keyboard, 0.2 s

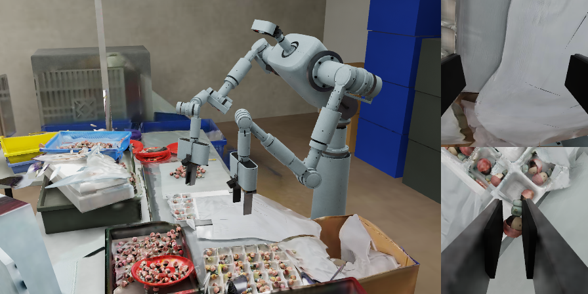R -128 770 1682, -10 98 -14, -77 1 63, 15. L 76 723 1381, -1 100 1, -35 -1 94, 88. Camera 857, 0 34 94, 100 0 0

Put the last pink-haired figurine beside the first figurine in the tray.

R> d1 r2 s2 x3 L> x1
